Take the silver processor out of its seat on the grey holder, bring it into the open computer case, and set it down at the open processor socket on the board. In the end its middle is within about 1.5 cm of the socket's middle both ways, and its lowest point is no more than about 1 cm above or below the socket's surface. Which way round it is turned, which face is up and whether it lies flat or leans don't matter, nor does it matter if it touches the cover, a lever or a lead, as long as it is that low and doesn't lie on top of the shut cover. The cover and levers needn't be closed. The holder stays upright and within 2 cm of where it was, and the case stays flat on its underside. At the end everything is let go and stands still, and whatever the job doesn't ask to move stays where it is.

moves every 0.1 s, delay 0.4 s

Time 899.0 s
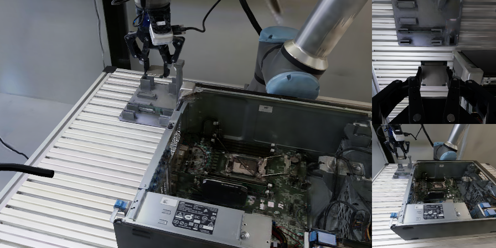C539 R483614438500600500597500476045

R548461463
R550461464
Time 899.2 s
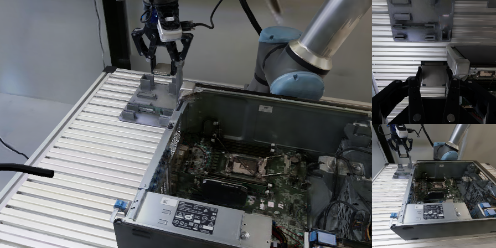C539 R488609433500600500597500476045

R544465469
R543467471
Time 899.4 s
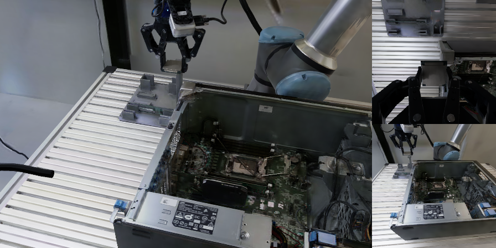C539 R495604427500600500597500476045

R532475479
R521483486
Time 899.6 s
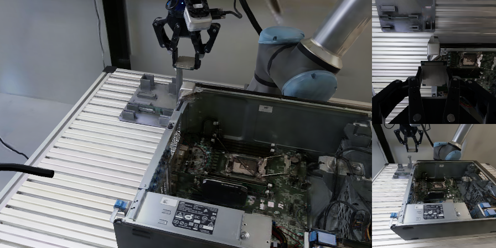C539 R501599422500600500597500476045

R512490492
R506494496
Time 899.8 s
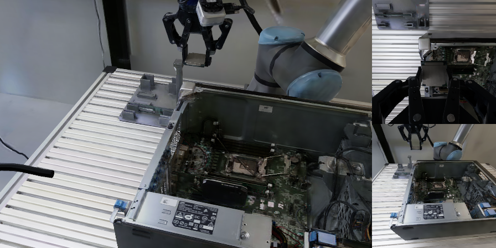C539 R507594418500600500597500475045

R503497498
R501498499
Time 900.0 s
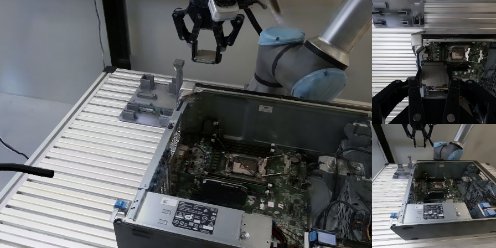C539 R511591415500600500597500475045

hold
hold
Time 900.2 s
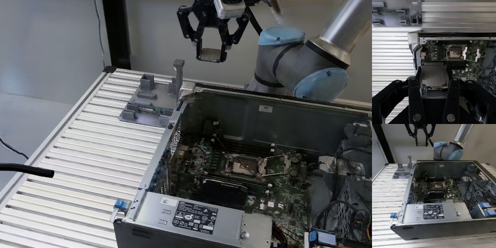C539 R513590414500600500597500475045

hold
hold
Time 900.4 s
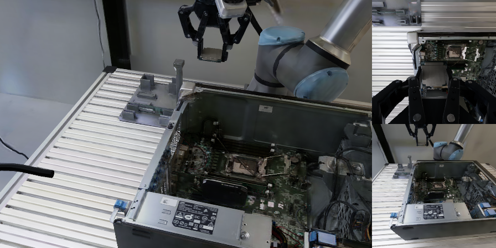C539 R513590414500600500597500475045

R500505497
R500524489501500499490
R502552478502500498490
R509584467503500497490
R521611461504500497490
R520593468504500498490
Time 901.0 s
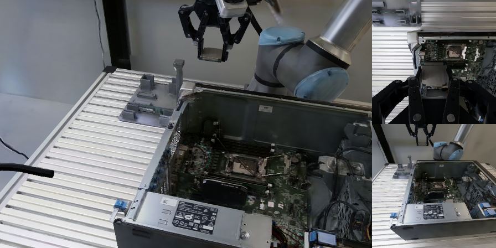C539 R513590413499600500597501475045

R534604470504500498490
R546607476505500499490
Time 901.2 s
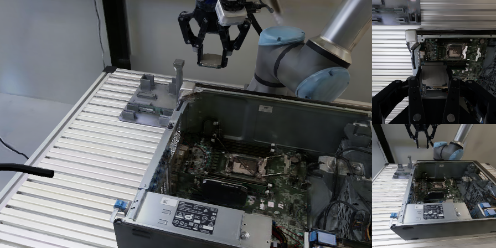C539 R513594411500600500597500475045

R557610483505500499490
R560602490505500500490
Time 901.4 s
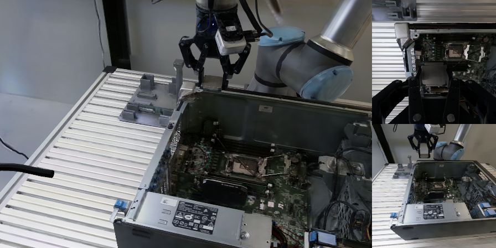C539 R515606407501600502597499475045

R553580497504500500490
R538554501
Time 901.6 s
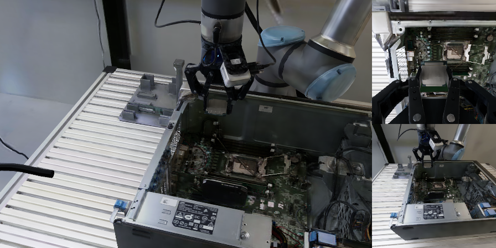C539 R518618403502600503597499475045

R524532502
R513517502
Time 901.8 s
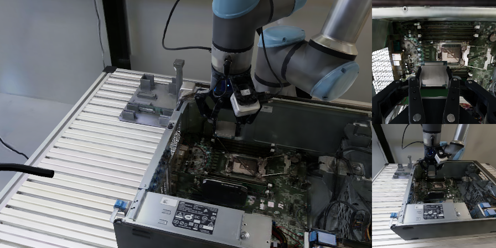C539 R524631400502600506597499475045

R506509502
R503505501
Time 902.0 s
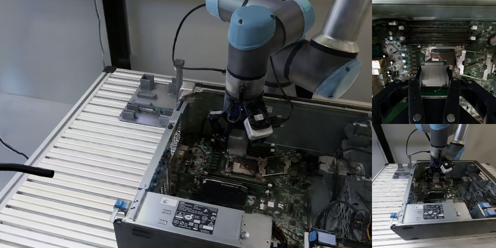C539 R529640399502600507597500475045

R502503501
R501502501
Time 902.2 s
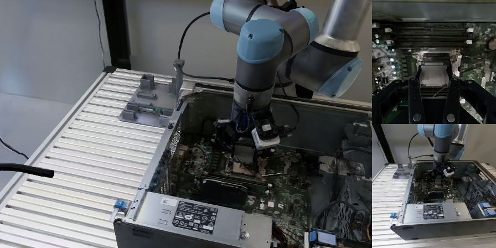C539 R534647399502600508597500475045

R501501501
hold
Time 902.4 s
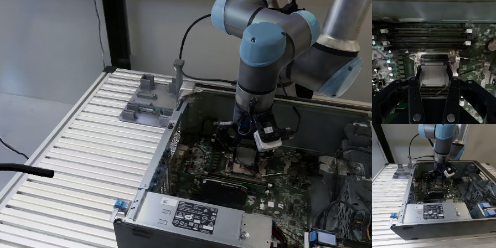C539 R535648399502600508597500475045

hold
hold
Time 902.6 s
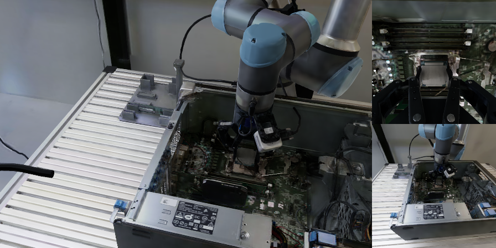C539 R535648400502600508597500475045

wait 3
R500505500
R500512497
R499515496
R499513496
R500509497
R500505498
R500503499
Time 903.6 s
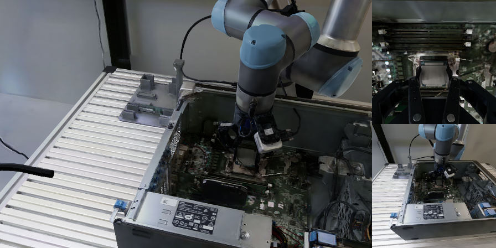C539 R535649400502600509597500475045

hold
hold
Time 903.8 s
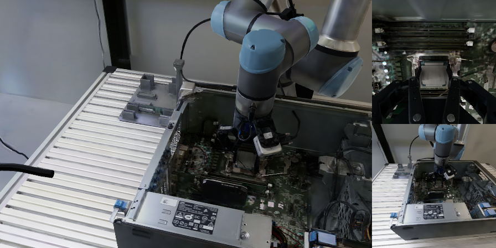C539 R535651399502600509597500475045

hold
hold
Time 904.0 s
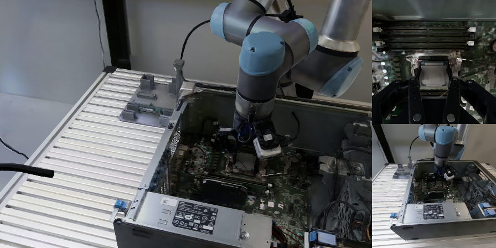C539 R535652399502600509597500475045

R500500499500500500514
R500500499500500500510
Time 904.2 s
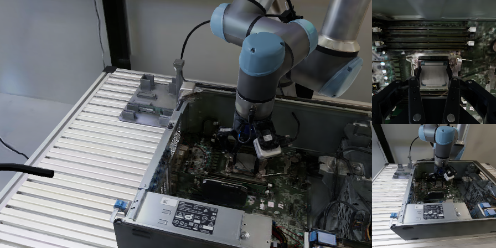C539 R535652399502600509597500475045

R500497499500500500510
R500495499500500500510
R499481499500500500508
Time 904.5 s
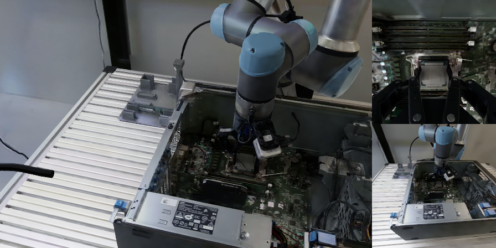C539 R535652399502600509597500475045

R499467498
R499447497500500500511
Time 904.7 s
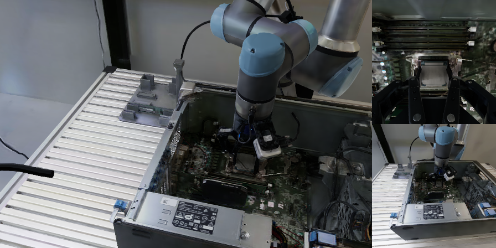C539 R535652399502600509597500475046

R499431497500500500511
R499419497500500500533
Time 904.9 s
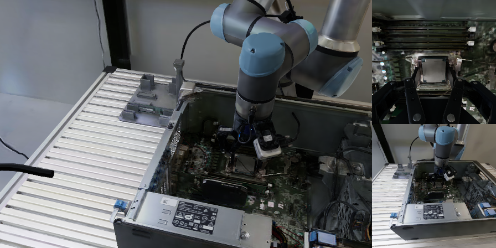C539 R535652399502600509597500475057

R500412497500500500534
R500419497500500500526
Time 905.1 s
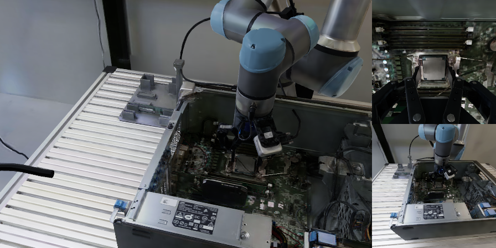C539 R535649399502600509597500475055

R500429498499500500522
R501449499499500500511
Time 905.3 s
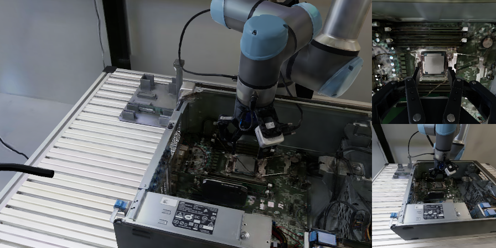C539 R535641398502600509597500475058

R501467499
R500482500
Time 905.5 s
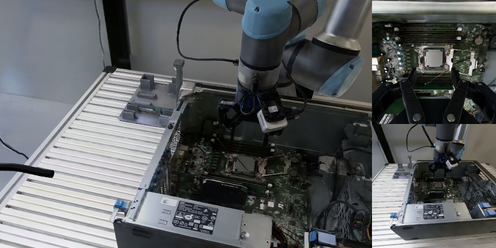C539 R535631398502600509597500475072

R500490500
R500495500
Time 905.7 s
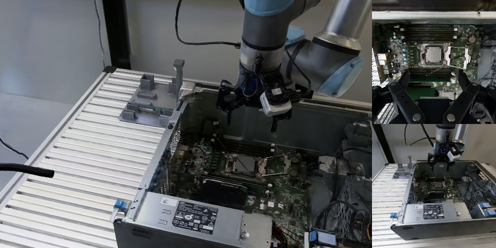C539 R535622397502600509597500475088

R500497500
R499498500
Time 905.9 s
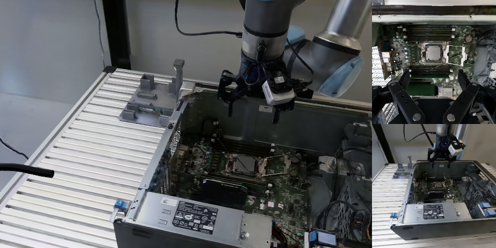C539 R535618397502600508597500475088

hold
hold
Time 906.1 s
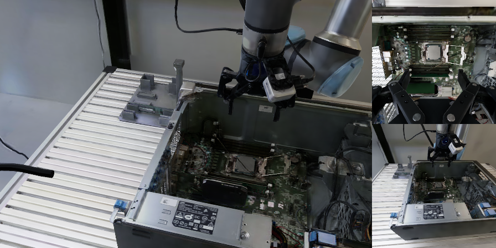C539 R535616397502600508597500475088

hold
hold
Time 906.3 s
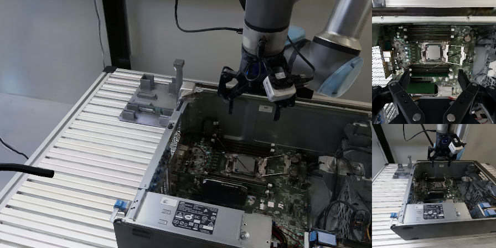C539 R535616397502600508597500475088

hold
hold
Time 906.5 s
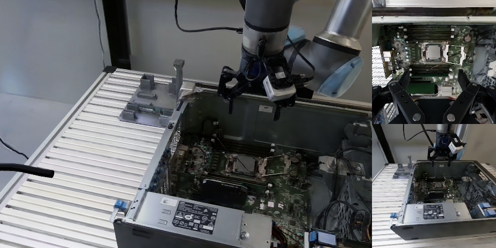C539 R535616397502600508597500475088

hold
hold
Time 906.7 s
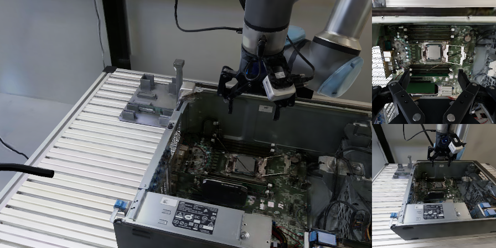C539 R535616397502600508597500475088

hold
hold
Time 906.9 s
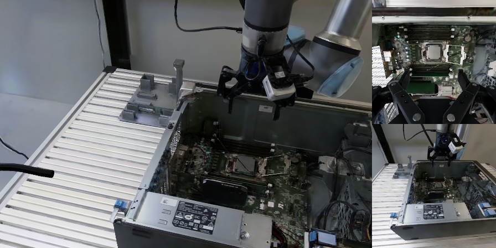C539 R535616397502600508597500475088

hold
hold
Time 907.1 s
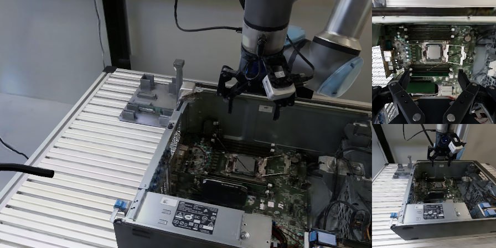C539 R535616397502600508597500475088

done
